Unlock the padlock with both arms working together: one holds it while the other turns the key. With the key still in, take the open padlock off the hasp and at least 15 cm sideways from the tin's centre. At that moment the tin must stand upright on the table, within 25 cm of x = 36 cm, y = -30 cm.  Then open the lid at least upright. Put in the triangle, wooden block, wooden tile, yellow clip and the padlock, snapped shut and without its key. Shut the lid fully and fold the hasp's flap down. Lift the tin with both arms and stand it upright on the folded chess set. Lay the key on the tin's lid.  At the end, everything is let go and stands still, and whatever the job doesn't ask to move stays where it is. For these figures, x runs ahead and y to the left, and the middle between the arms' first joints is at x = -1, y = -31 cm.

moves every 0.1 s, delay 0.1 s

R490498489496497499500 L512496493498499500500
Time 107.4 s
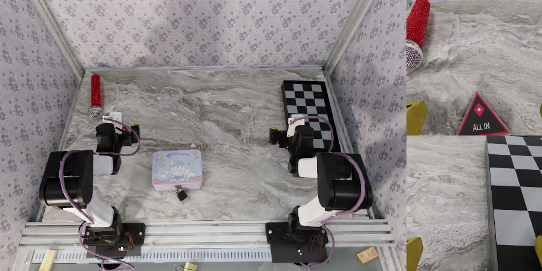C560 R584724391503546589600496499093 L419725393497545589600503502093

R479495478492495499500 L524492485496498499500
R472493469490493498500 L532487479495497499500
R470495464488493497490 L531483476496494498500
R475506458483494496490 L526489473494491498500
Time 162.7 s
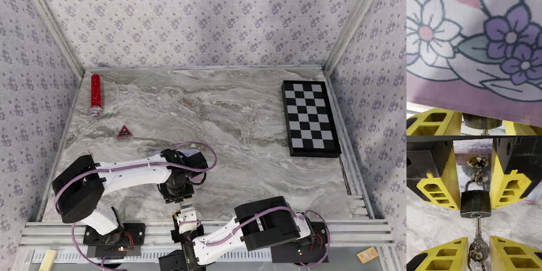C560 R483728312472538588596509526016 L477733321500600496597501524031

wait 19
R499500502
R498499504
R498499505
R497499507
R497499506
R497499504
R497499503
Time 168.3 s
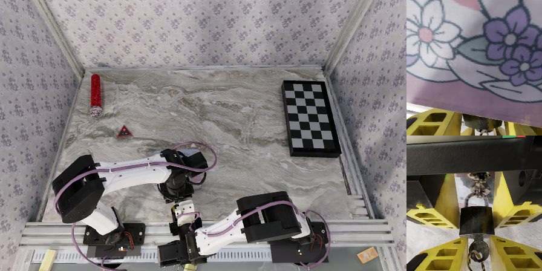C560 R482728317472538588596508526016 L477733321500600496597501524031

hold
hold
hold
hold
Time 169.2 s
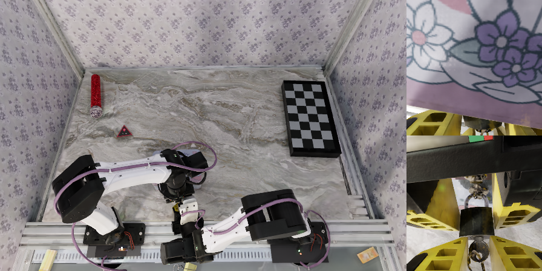C560 R483728318467538587594519528016 L478733321501600496597500524031

R497500500497498517500 L497500498
R497500500496498517500 L497500498
R497500500496498517500 L497500499
R496500500496498517500 L497500499
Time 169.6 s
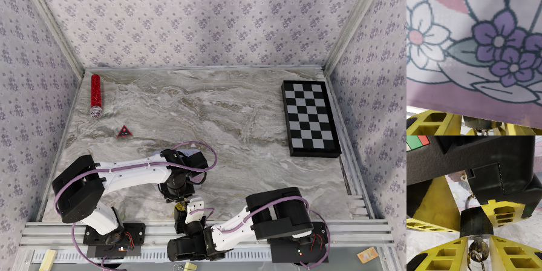C560 R484728318459535584589535529016 L478733321502600496597499524031

R496500500496498517500 L497500499
R496500500496498517500 L497500498
R496499500495498517500 L497500498
R496499500495498518500 L497500498
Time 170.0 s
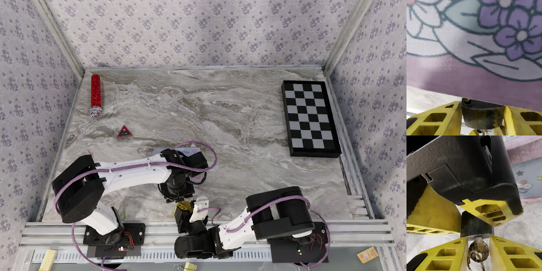C560 R484729318452531582582550529016 L478733321502600496597499524031

R496499500495498518500 L497500499
R496499500496499517500 L497500499
R496499500497499515500 L497501498
R495500500498500513500 L496501498
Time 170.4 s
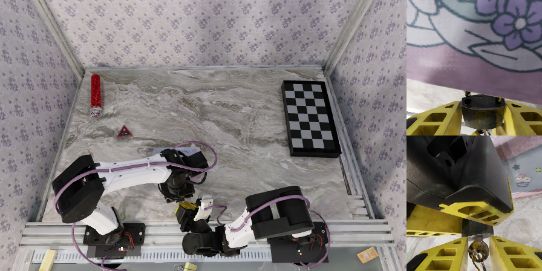C560 R485729318446528579573562528016 L478733321502600496597499524031

R495500500499500511500 L496501498
R495500500499500508500 L496501498
R495500500500501506500 L497501498
R495500501500501505500 L497501498
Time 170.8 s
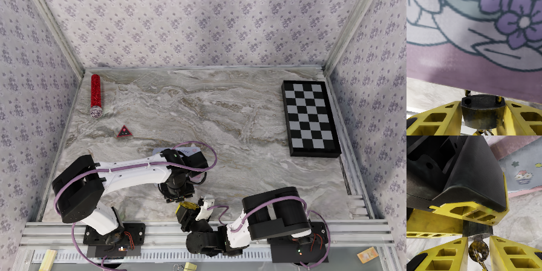C560 R485729318444526578569567527016 L478733321502600496597499524031

R496500501500501505500 L497501499
R496500501500501504500 L497501499
R496500501500501504500 L498501499
R496500501500501504500 L498501499
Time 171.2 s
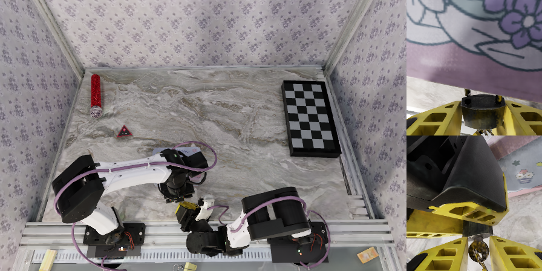C560 R485729318443526578568568527016 L478733321501600496597500525031

R496500501500501504500 L498501499
R496500501500501504500 L498501499
R496500501500501504500 L498501499
R496500501500501504500 L498501499
R497500501500501504500 L498501499
R498500501
hold
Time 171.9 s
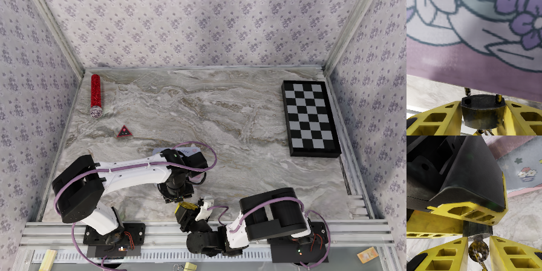C560 R484729318442524578566570527016 L477733321500600496597501524031

hold
hold
hold
hold
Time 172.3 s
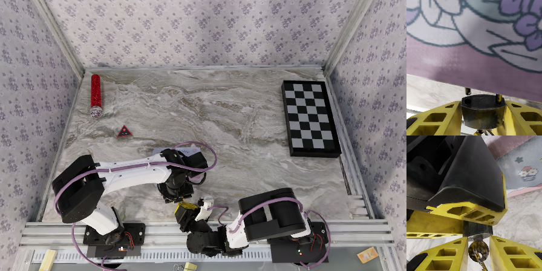C560 R484729318442524578565571527016 L477733321500600496597501524031

hold
hold
hold
hold
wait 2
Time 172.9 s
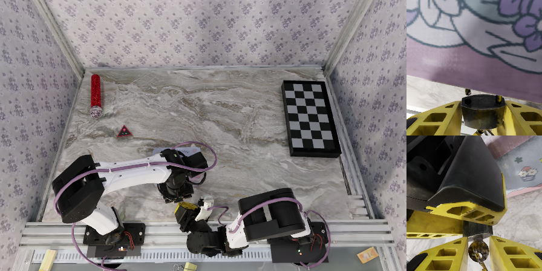C560 R484729318442523578565571527016 L477733321500600496597501524031

hold
hold
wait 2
R500499501500501500515
R499499500500501500515
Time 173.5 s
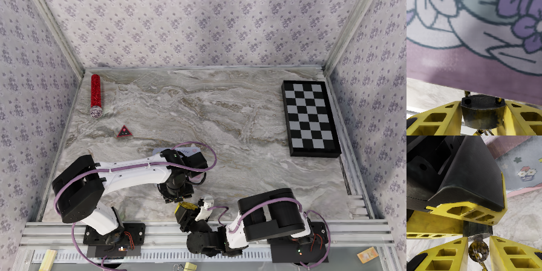C560 R484730318443523578566570527016 L477733321500600496597501524031

R499500499500500499509
R499504495499497498500 L502499501
R499504495499497498500 L502499501
R500504495499497498500 L502499501
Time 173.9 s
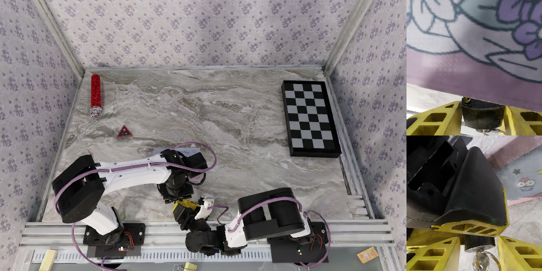C560 R484728320445522581565571526030 L477733321500600495597501525031

R500504495499497498500 L501499501
R499504495499497498500 L501499501
R504503485499497498500 L501499501
R508502475499497497500 L502499501
R519500469499497496500
R527498466499496494500
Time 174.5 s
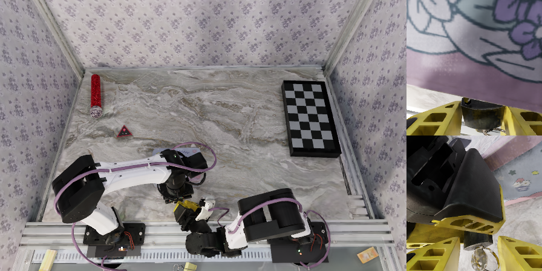C560 R485728318446521582566571525030 L477733320500600495597501525031

R538495474499497493500 L500499502
R550500484499499489500 L500499502
R549506491500499487500 L500499502
R551508498500499485500
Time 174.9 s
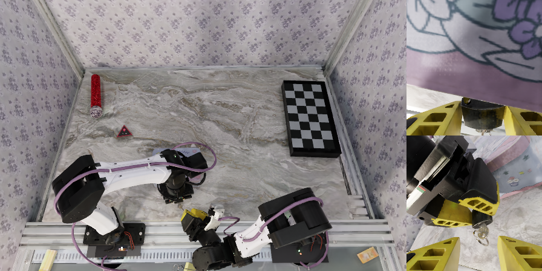C560 R493722310445521581565572525030 L477733320500600495597501525031

R555509504501499483500
R556508506501498482500
R555507512501498481500
R554508518502498480500
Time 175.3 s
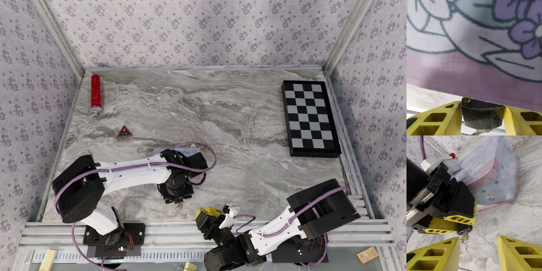C560 R505719312448524582569569523030 L477733320500600495597501525031

R553509521502498479500
R549510525501498479500 L499499502502505500490
R546511528501497477500 L498499502502510500490
R543514529500496476500 L496499502502514500490
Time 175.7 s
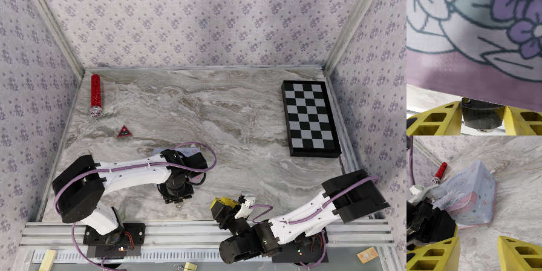C560 R516715318452525584573565522030 L477733320500600495597501524031

R539515527499494475500 L496499502503514500490
R535517525499492474500 L495499502503514500490
R532518523498490473500 L494499502503513500490
R521522511497488476500 L494500503503509501490
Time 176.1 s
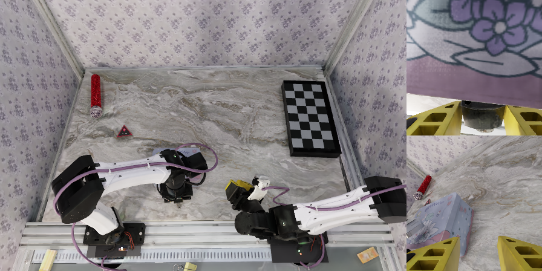C560 R530710333462528589580557516030 L477733321501600495599500512031

R518523508496487476500 L494500503504509501490
R518524510496486476500 L494501503504510501490
R524523517495488477500 L493501504504511501490
R513522507495487482500 L494500504504509501490
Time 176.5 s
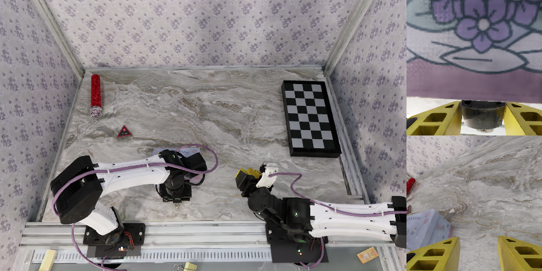C560 R540708342470530590587547514030 L476733321501600495600499503031

R507522504494484482500 L494500504504509501490
R506523505492482481500 L494500504505510501490
R516517514493486483500 L493500504505511501490
R514513513493485485500 L492500504505512502490
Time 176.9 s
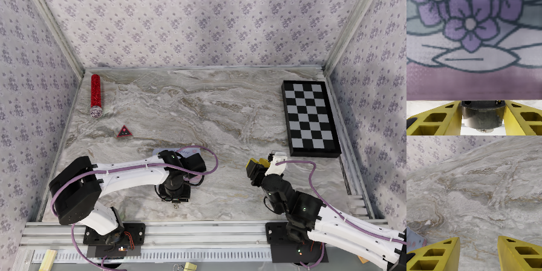C560 R550707350478534592593535510030 L475733321500600495600499495031

R508509512493481487500 L492500504504512502490
R504502513495480489500 L491500504504512503490
R503498514496480491500 L490500503504512503490
R500495515497479492500 L490500503504512504490
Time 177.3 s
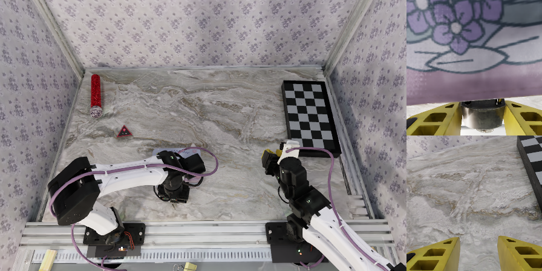C560 R564709359489541590598520503030 L475733321500600497599500486031

R499490518500480494500 L489500503504512504490
R500484521503480495500 L489500503504512505490
R501481523504481495500 L489500502504513505490
R503479524506482495500 L489499502504513505490
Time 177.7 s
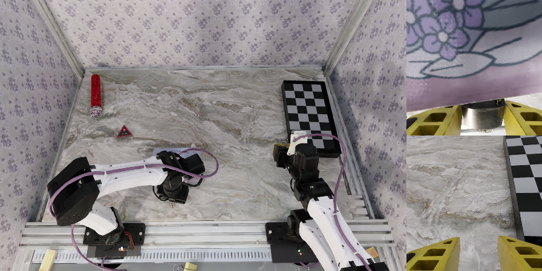C560 R573710364492549587599511503030 L474733322499600498597501477031

R502477525507483495500 L489500502505514507490
R502478524507483496500 L488500503506514508490
R497479520507484497500 L488499504507515509490
R492481516507484498500 L489499505507515509490
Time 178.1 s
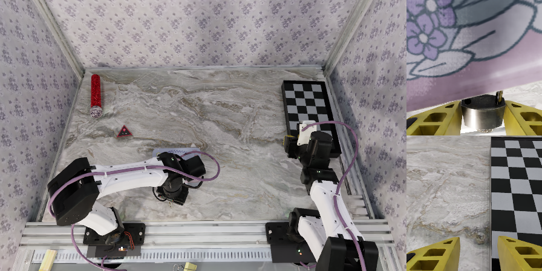C560 R584708373496552586600501504030 L473733323496600501594504465031

R483483510507485500500 L489498505508515510490
R479485506507486502500 L490498506508515510490
R478488504506487504500 L490498506509515511490
R478489503505488504500 L490498507509515511490
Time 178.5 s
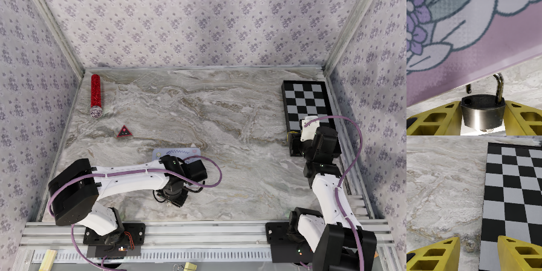C560 R586706375495551586600497507030 L473732323491599507588511453031

R479490502505488504500 L490499507509514512490
R479490502504488504500 L489499507510513512490
R479490502504489505500 L489499508510512513490
R480490502504489505500 L489498508511511514490
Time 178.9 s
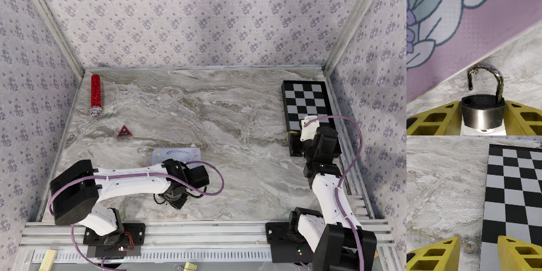C560 R585706375495550586600496508030 L472732324486598515580520444031

R480491502504489505500 L489498508512509514490
R480491502504489505500 L490497508513508514490
R479491502504489505500 L491496509514508514490
R479491502504489505500 L492495509514508514490
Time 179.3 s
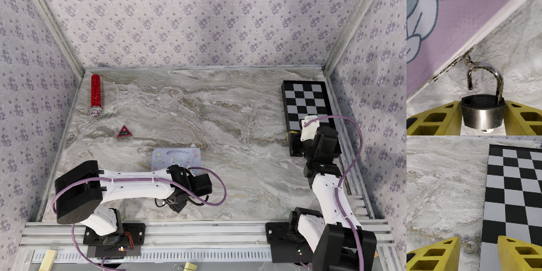C560 R586706375495550586600496508030 L471732324479595524572531438031

R480491502504489505500 L492494509515507514490
R480491502504489505500 L493493510515506513490
R480491502504489505500 L494492510516506512490
R479491502504489505500 L495491510516506512490
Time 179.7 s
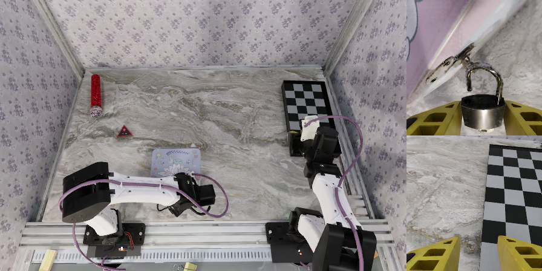C560 R586706375495550586600497508030 L470732324472590535562544436031

R479491502504489504500 L495491510517507512490
R481491502504490504500 L495491510517507512490
R482492502504490504500 L495491510517507512490
R481492502504490504500 L494491510517508512490
